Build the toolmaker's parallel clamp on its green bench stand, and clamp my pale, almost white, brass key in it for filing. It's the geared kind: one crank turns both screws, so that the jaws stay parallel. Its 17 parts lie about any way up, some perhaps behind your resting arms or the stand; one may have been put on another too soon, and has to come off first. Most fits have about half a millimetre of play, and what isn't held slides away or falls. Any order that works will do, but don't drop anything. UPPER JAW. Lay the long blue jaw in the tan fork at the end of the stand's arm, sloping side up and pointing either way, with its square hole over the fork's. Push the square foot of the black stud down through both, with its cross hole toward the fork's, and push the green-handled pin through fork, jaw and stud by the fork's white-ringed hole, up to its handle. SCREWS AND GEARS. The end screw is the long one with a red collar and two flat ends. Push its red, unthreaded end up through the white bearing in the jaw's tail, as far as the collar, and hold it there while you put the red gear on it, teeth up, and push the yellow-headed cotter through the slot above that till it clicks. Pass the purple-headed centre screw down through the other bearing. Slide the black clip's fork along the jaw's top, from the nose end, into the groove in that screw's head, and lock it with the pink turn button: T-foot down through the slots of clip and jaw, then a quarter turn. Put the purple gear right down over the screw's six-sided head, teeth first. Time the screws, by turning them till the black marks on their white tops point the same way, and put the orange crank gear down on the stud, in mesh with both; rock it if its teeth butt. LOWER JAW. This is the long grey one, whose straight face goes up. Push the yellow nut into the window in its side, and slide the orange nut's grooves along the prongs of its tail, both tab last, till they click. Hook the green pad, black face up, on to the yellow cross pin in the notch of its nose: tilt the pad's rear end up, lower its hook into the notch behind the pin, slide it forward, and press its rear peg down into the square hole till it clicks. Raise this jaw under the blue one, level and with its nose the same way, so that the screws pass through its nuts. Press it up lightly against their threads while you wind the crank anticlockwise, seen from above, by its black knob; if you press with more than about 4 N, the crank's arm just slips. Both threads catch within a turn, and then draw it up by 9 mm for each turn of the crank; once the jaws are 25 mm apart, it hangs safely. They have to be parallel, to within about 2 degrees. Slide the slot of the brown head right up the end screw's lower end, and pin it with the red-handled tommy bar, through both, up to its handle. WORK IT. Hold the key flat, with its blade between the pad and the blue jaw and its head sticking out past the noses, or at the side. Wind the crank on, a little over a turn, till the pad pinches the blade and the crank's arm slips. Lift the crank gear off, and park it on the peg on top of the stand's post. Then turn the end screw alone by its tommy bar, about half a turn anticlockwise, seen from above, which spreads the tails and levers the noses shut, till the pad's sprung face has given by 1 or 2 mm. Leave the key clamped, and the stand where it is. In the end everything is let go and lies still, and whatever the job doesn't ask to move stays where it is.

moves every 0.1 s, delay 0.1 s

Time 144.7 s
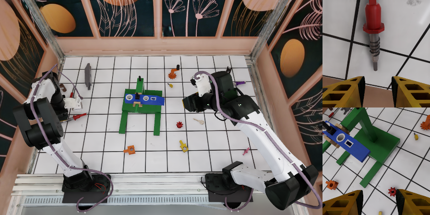C560 R529674359443565550578524558037 L387727366483598495533501406029

hold
hold
hold
hold
L497508502500500500517
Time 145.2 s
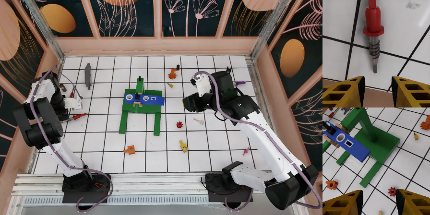C560 R529674359443565550578524558037 L387727366484599495533501406029

L496516502500500500517
L494523503501500500509
L494526503
L497521501
L499516501
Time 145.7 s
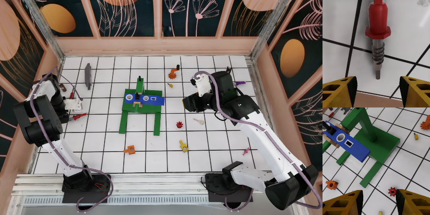C560 R529674359443565550578524558037 L385732367485599495534501406046

L500511500
L500513499
L500517497
L500517496
L500517496
